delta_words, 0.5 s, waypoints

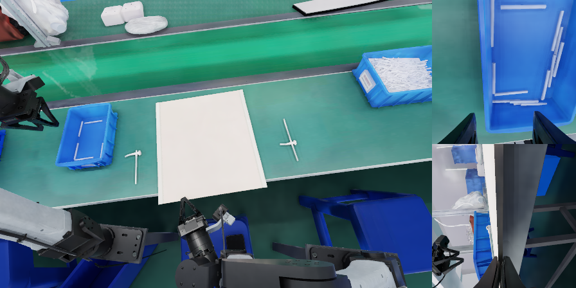R -111 552 76, -41 14 90, 5 99 -14, 4. L -477 429 264, 13 99 -1, 98 -12 15, 44. Camera 556, -4 91 42, 100 5 0

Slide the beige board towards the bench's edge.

R right 2 up 2 near 5 ccw 1 tipright 2 close 4 L left 16 down 12 away 3 cw 1 tipright 1 open 1
